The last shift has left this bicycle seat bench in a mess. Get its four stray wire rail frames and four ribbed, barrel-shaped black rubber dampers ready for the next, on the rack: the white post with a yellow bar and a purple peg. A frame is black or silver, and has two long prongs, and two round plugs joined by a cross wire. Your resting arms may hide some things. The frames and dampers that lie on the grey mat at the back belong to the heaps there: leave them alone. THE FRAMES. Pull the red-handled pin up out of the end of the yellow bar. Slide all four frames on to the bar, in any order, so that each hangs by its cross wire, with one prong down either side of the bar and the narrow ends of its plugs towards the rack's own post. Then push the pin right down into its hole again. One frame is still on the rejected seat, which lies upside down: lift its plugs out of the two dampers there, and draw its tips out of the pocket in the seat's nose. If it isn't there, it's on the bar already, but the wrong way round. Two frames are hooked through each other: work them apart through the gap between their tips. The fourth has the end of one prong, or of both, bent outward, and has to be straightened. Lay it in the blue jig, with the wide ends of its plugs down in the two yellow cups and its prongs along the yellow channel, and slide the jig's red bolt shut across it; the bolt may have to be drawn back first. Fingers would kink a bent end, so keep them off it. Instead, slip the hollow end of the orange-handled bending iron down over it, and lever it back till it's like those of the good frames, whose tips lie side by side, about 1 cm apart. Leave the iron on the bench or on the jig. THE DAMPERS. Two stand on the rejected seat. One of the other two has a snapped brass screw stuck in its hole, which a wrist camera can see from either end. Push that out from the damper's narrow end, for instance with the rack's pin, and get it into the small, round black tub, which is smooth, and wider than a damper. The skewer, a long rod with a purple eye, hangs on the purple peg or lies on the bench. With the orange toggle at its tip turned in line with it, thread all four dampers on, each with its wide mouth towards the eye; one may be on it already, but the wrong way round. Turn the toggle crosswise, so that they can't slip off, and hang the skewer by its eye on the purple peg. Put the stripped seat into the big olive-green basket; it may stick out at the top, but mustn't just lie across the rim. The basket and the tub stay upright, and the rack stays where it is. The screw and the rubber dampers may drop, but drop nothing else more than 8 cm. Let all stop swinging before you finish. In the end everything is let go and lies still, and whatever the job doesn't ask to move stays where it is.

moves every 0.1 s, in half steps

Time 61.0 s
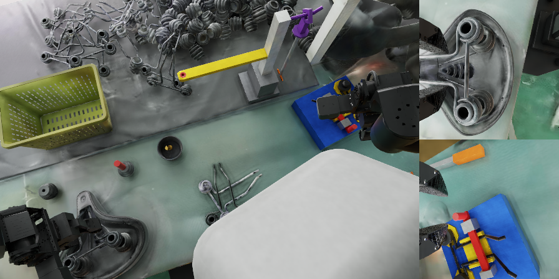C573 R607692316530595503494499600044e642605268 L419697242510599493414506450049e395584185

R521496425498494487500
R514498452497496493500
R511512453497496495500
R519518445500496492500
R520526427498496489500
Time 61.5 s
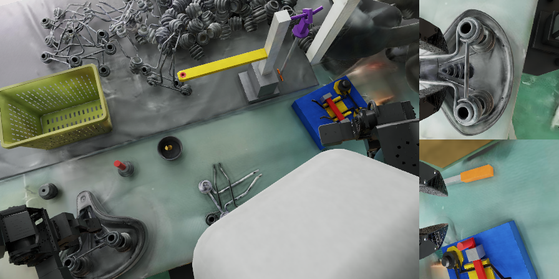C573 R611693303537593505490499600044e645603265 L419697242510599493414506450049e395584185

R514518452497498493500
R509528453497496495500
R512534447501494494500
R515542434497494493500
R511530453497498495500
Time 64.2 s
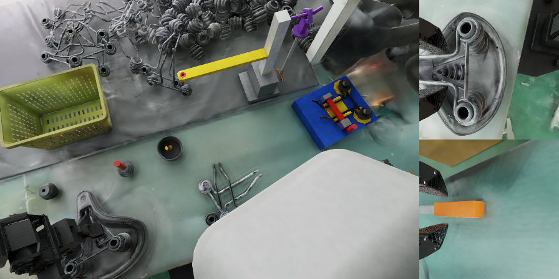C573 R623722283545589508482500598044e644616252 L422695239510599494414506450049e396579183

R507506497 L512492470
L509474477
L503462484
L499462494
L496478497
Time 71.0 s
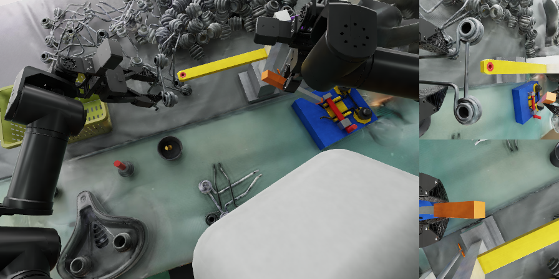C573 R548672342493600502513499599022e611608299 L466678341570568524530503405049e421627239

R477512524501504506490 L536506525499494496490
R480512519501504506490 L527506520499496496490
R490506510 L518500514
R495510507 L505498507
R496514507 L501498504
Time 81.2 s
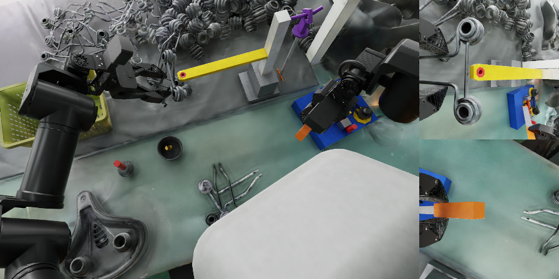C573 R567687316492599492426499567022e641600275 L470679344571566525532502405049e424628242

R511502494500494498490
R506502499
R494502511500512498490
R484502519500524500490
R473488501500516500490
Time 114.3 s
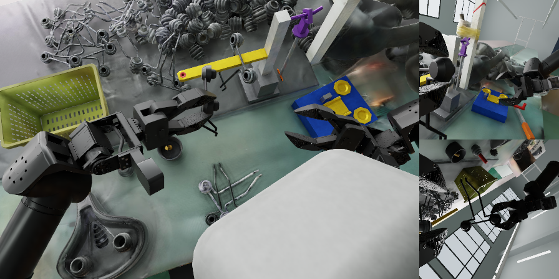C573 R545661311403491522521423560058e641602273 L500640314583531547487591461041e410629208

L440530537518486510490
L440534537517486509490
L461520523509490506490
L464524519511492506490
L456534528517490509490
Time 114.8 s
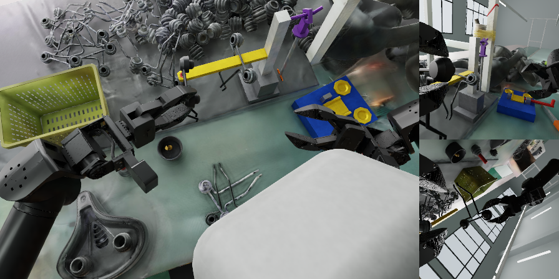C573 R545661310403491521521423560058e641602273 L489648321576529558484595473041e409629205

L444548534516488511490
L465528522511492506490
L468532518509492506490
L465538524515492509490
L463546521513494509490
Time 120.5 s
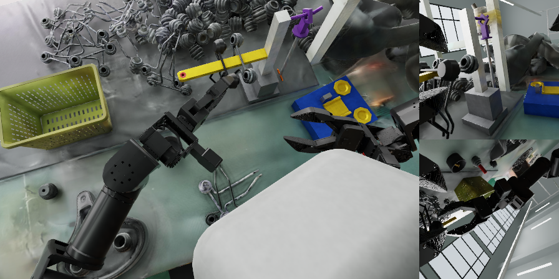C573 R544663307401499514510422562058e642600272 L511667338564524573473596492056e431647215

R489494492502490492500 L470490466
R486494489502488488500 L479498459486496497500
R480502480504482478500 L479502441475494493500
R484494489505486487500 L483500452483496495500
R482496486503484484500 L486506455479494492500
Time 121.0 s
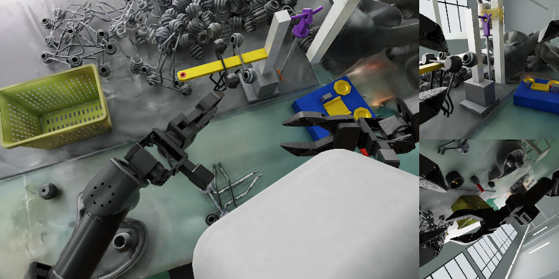C573 R540664302401514501490421561058e644596271 L505667327562532571478595477056e426645204

R477506473503478476500 L487510442469492490500
R471502472505476474500 L489514433467492490500
R469506470505476474500 L489516433467490490500e499494443
R479498484504486489500 L492512458481494494500e503498464
R481502484504486489500 L492514458483496495500
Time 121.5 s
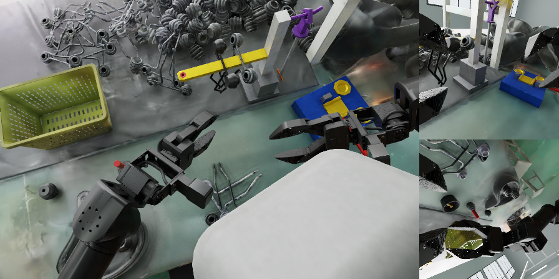C573 R535668295408534483462425554058e644594272 L503670312561545566488587452056e425643192

R477516473502480478500 L486524444475494493500
R474504479503484486500 L491518451479494494500
R474504479502486488500 L491520451481494494500
R475516473504482480500 L489526443475494493500
R472508474503482484500 L490526447477494493500
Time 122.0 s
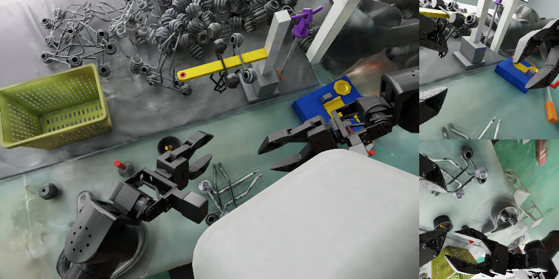C573 R530672287419550470442433545058e641595275 L500677299560554558496575434056e423640183

R472508476503484486500 L492524449479494494500
R472518474503482482500 L489532441475494493500
R474512475501482486500 L490528449479494494500
R474512475501482484500 L490530449479494494500
R474520475504482480500 L489534441475494493500
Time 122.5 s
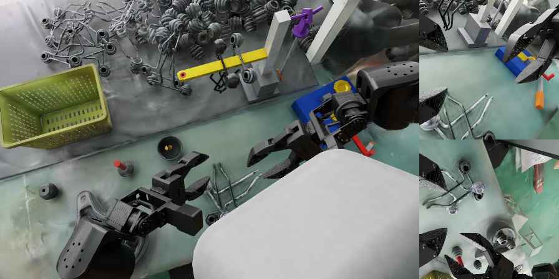C573 R525678281434564460425444534058e636599281 L498684285561561550505560420056e422636175

R473514472503482486500 L488532447476494495500
R475518471501482484500e466530526 L490532447477494493500
R475524471502482480500e459534531 L491538443475494493500
R471516470501484486500 L487536451478494496500
R475520473501482484500 L489536451477494493500
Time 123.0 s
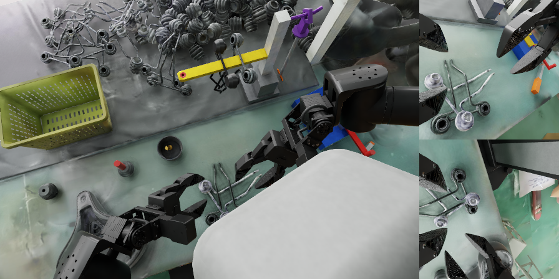C573 R520684274453574452412457520058e627605289 L496693272563567539513541410056e421631168

R475526471502480480500 L488542445473494493500
R478520475501484484500 L488538455479494494500
R480524478501482484500 L488538457479494494500
R480532478502480478500 L487546451473492493500
R478524477501484484500 L488540459476494495500
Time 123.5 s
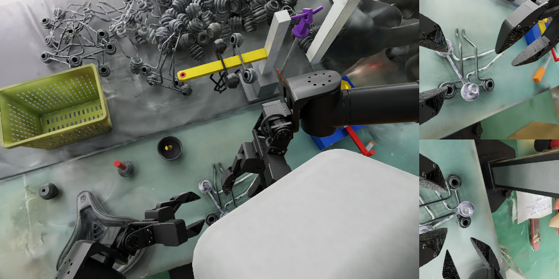C573 R515692267475582448404474504058e612611297 L494703259566570528520519404056e421629165

R481522480501486486500 L491536464480494496500
R487526485501486484500 L492532466481494494500
R485522485501486486500 L492532466481496494500
R488518489502490488500 L493526474487496495500
R488516489502490490500 L496514487492498498500e509504494
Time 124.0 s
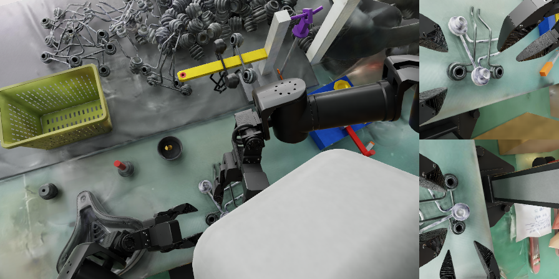C573 R513697263492584447401486493058e598615301 L492710251568571519524504403056e422629164

R490516490502490490500 L499504496
R489514492502492490500e464518499 L499500504
R491512492500494492500e472516499
R489510494499496496500
R493508495501496496500
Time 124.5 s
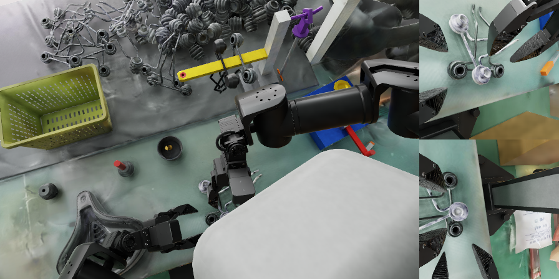C573 R511700261501585447401493487058e590618301 L492710251568571519524503403056e423629163

R495508493501496494500
R495508495501494494500
R495506495501496496500
R496502497
hold
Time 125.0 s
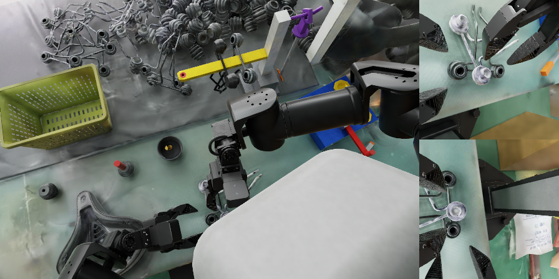C573 R510702260505585448401496484058e587619301 L492710251568571519524503403056e423630164

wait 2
R500520488500502502500 L516514503502498498500
R502534478500504502500 L529526506
R509536473500506500500 L534526503
R506528479 L527520505502500498500
R506522481500502502500 L522518504
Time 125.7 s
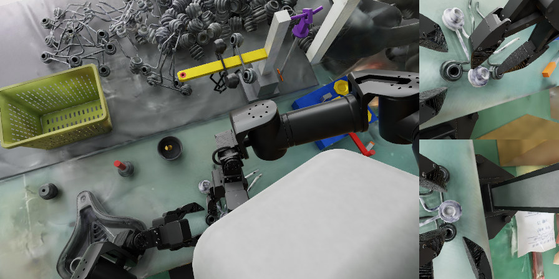C573 R511709255502585448401495487058e588622300 L497716253568570521525505403056e427634165

R503518484 L520514502
R505516487 L516510503
R502514490 L512508502
R502512492 L510508502
R499510494 L510508502
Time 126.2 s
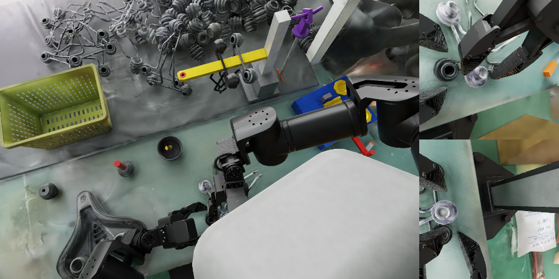C573 R511712253502585448401495488058e588624298 L500719253568570521525505403056e429636166

R499510494 L510508502
R500510492 L510508502
R501508494 L508504502
R501504496 L506500501
hold
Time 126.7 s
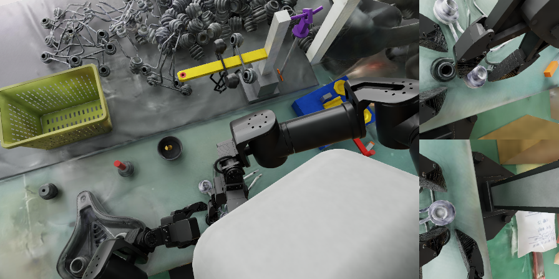C573 R511714252502585448401495488058e588625298 L502720254568570521525505403056e430638166

hold
hold
R498500498500500500460 L502500500500500500460
R498500500500500500460 L500500500500500500460
R500500500500500500460 L500500500500500500460
R500500500500500500460 L500500500500500500460
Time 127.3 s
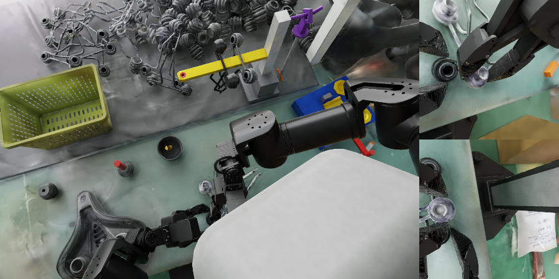C573 R511714252502585448401495488041e588625298 L502720254568570521525505403041e430638166

R500500500500500500460 L500500500500500500460
R500500500500500500460 L500500500500500500460
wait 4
R500480500 L500480500
R500460500 L500462498
R499448504497500506490 L504452501505502497490
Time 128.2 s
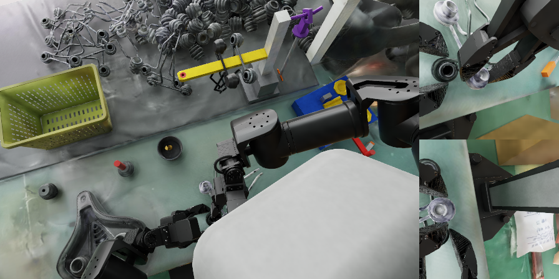C573 R512709251502585447401495488041e589623299 L502716254568570521525505403041e429636165

R500446508495500507490 L506456499507504493490
R503444515488502510490 L509464498513508488490
R502442519485502515490 L509468498515510485490
R503444527485504515490 L505474495515508487490
R503444525485504513490 L503476494516508489490
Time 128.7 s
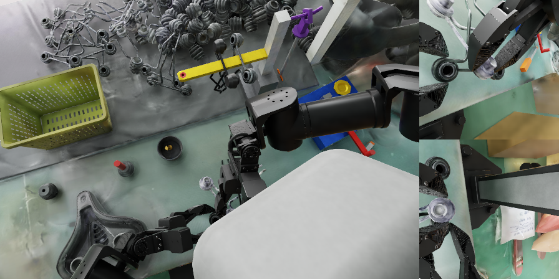C573 R513695254493577437402483489041e597619299 L505707253577560524519515403041e426633164

R501444525486504511490e532494492 L505474493514508489490
R501442525486506511490e530496492 L505472495514506489490
R502442523484506511490 L507470497516506489490
R504442523484506511490 L507472495516506489490
R502444523484508511490 L507472495516504489490
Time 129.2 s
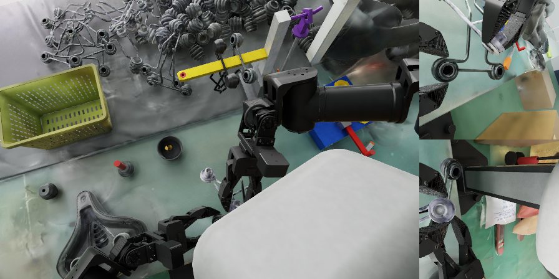C573 R514680258483565426404472497041e604617298 L507699252584547527515528405041e424631163

R504446523484508509490 L509474496516502489490
R503466517491504506490 L505486497509502494490
R501472516491504504490 L505488497509500496490
R499466514489506504490 L507482497511500494490
R501468516491508504490 L507482497509500494490
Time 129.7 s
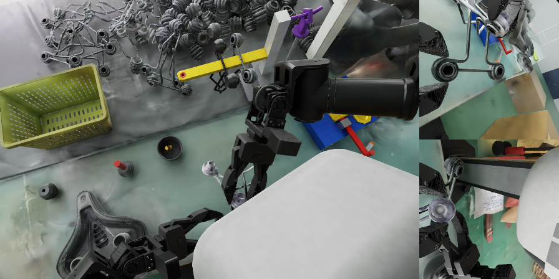C573 R515671261477556420406468505041e607615298 L509695251587539531515537408041e425630163

R502474513493506503490e512504492 L502488498507498495490
R501484516487508504490e508512489 L505498497511496494490
R499488514483510505490 L507508495515496495490
R501496515487508502490 L507510495511498494490
R502494513489506502490 L509506498507498495490
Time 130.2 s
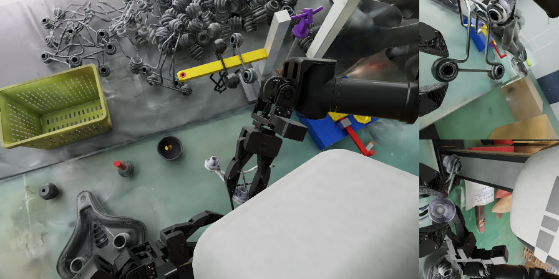C573 R515668264471546416407466514041e609617296 L510696250587533536519545413041e427632162

R500494510489506502490 L506506503507498495490
R500496510491504502490 L508504502509498494490
R498496510491504504490 L506506501509498496490
R498494508491506504490 L506504501507498495490
R499496504494504501490 L504500503
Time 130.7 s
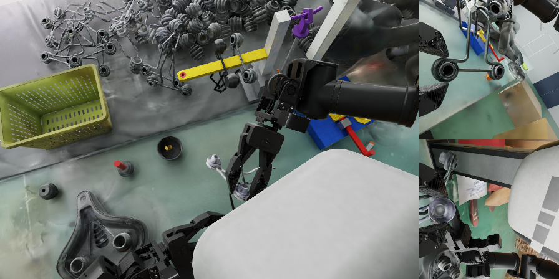C573 R515667265467539414408466520041e609619295 L511698251588528539522550416041e430635162

R499496504 L504498503
R499498504 L502496500
R497498504 L502496500
R498496502 L502496500
R498496502 L502494500
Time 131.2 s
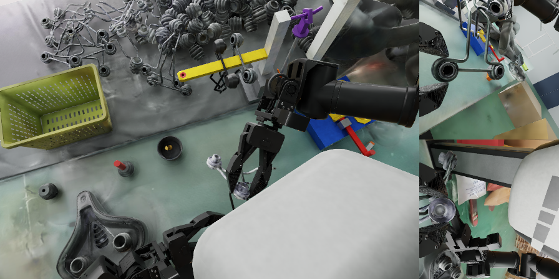C573 R515668266467539414408467521041e609619295 L511698251588527540522550416041e430635163

R498496502 L502494500
R498496502 L502494500
R498496502 L502494500
R498496502 L502494500
R500496500 L502496500
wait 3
L504498491502496498490
L506498479505492495490
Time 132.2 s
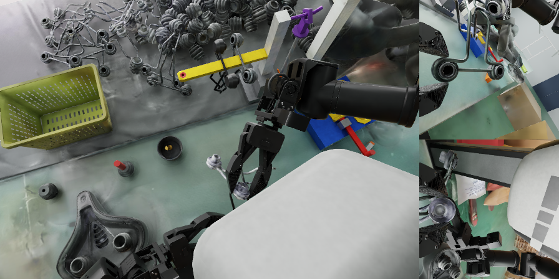C573 R515667266467538414408466521041e609619295 L512697250587525542524552418041e431635162

L504502470501496496490
L498504471498498498490
L495500473498500498490
L498504471
L499504473496502499490
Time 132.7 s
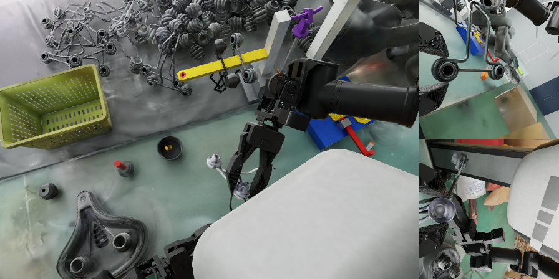C573 R515667266466538414408466521041e609619295 L512697243588523543527550418041e431632158

L499506471
L501508472496502499490
L501512472496502501490
L503514472496502501490
L505512474496502501490
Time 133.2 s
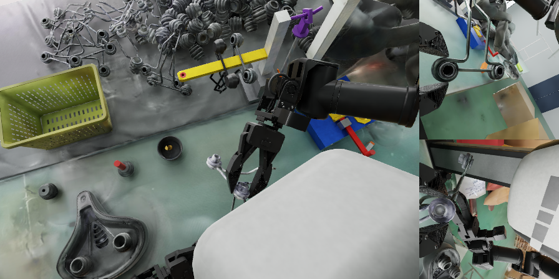C573 R515667266466538414408466521041e609619295 L513698237588524541526548416041e431631156

L503508482
L503506484
L503508486
L501508486
L503508486
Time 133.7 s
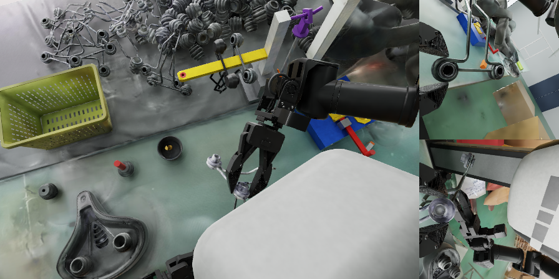C573 R515667266466538414408466521041e609619295 L514700233588524540525547416041e431630155

L503508486498502500490
L503508486
L502506490
L501504494
L503502496
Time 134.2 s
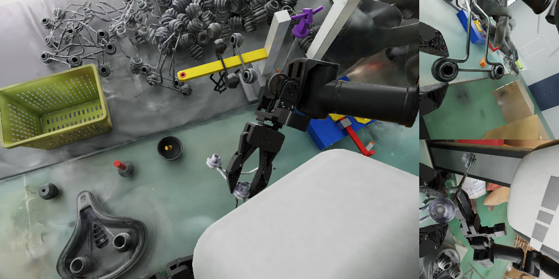C573 R515667266466538414408466521041e609619295 L514701232589524540525547415041e432630155

L503502496
hold
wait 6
R501472515496504509490
R502446529493510517490
R505444536492512519490
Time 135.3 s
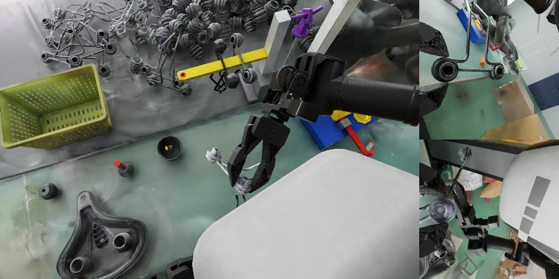C573 R515659269460532414413459526041e611618294 L514701231589524539525547415041e432630155

R507446536494514519490
R508448540494514521490
R507458536495512517490
R506462544494516519490 L483476523489492492490
R510454555493520527490e512516482 L467452544479484482490
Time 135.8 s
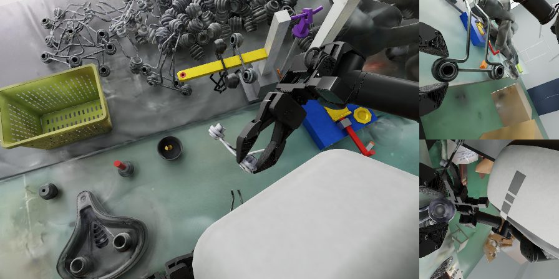C573 R517645280444517419427444539041e615617292 L512698235588522542531540414041e431629155

R509470557493522525490e508522481 L464446548479484482490
R508484551496520522490 L465452542481486484490
R505492536497514516490 L476462530488490487490
R502502533499514516490 L475466532488490487490
R503510535498518520490 L470460541483486484490
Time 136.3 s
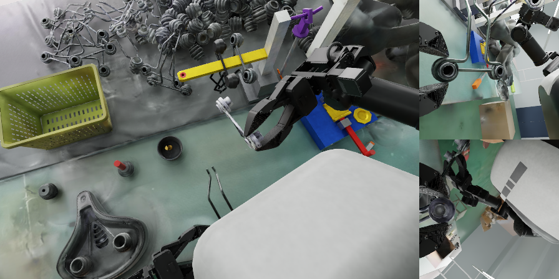C573 R519641291430503429447432550041e616621289 L504687245584517551548519414041e425624155

R502512531497516516490 L475464534488490487490
R500510512499506506490 L475466532486490487490
R498504502 L469464545483486484490
Re498514491 L474466538488492487490
Re498514489 L476468538488492487490
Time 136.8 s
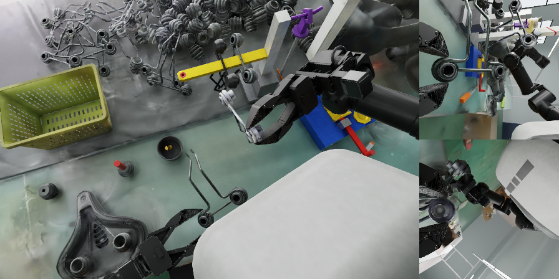C573 R519642295426499432452430553041e614625287 L497679255580514558558500419041e420619157

L468466547483486484490
R499502496 L474470540488490487490
R499502496 L476472540488490487490e493494505
R498504498 L469470553485488485490e491494506
R498504498 L475470546490490488490
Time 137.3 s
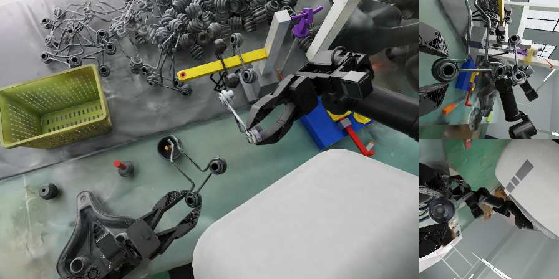C573 R519642294426499432452430553041e614626286 L490673266575512566566480428041e417617159

L477472546488490487490
L470472557483486484490
L476472548490490490490
L478472549490490488490
L474474560485486483490
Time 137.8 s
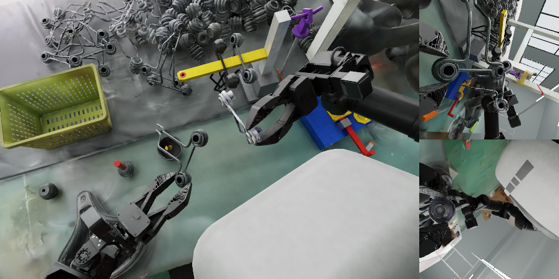C573 R519642294427499432452430553041e614626286 L483668279568513572570460442041e414616162

L480474549490490488490e500512510
L482476549490490488490e502516511
L478474563485486483490
L482474551492490490490
L486476552490490488490
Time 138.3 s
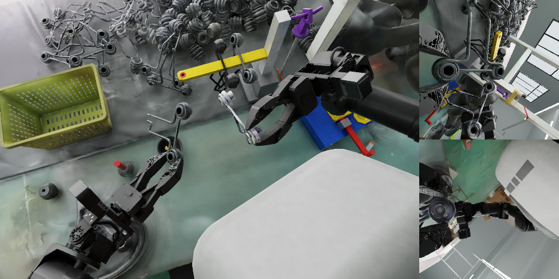C573 R519642294426499432452430553041e614626286 L478665291561515578570444456041e414620166

L483482564483486482490
L488480549492490488490
L488484551490488488490e515534519
L486492562481484480490
L485486575482482478490
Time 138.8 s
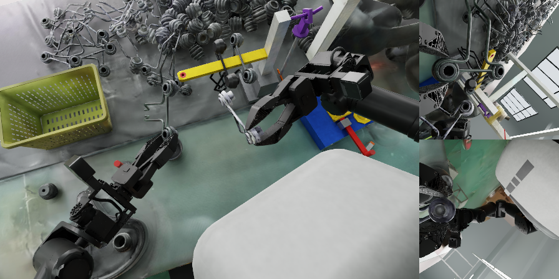C573 R519642294426499432452430553041e614626286 L475664306553520583565427477041e416629172

L489492575481482480490
L494498572480482478490
L496500571480482478490
L499502567482484478490
L502500562485486481490e539546548
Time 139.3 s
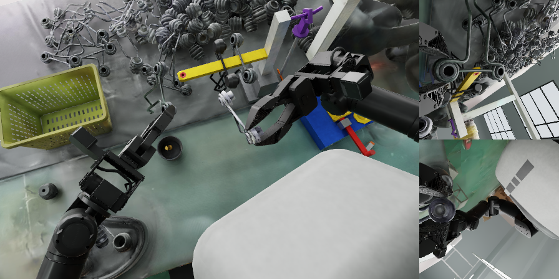C573 R519642294426499432452430553041e614626286 L473667322543529586551414504041e423640184

L501500545490490488490e532534535
L512494533496492491490
Re499508494 L517494526497496493490
Re499508494 L525494519499498496490
L517494518498498498490
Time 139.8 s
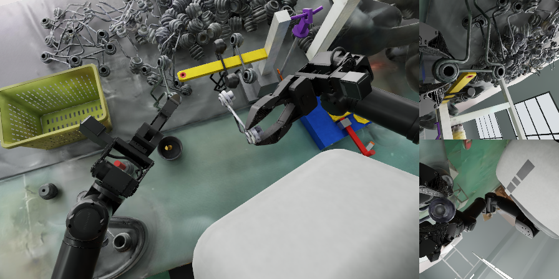C573 R519642294426499433452430553041e614627286 L477668329540532586545412512041e429646190

L515492515
L509492514501498496490
L508494512
L508494510
L506492511500498498490
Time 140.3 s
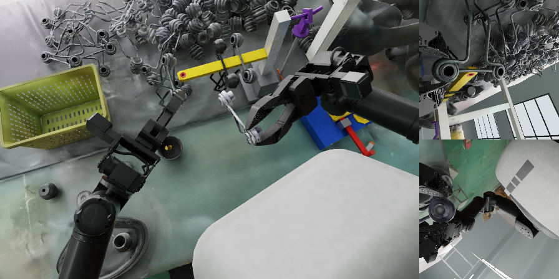C573 R519642294426499432452430553041e614627286 L479668331539532586543411514041e431648193

L506492511
L506492509
L503494507
L499494504
L497492504
L497492504
L497492504
L497492504
L497492504
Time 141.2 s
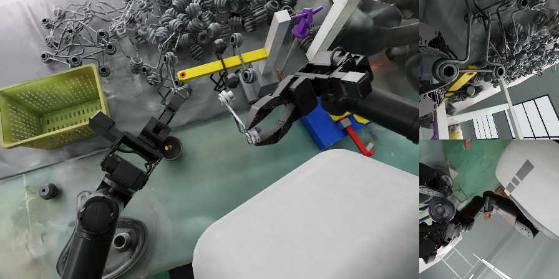C573 R519642294426499432452430553041e614627286 L480668332539532586542410514041e433649194

L498494502
L498494502
hold
hold
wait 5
R513500474 L511500504498500500490
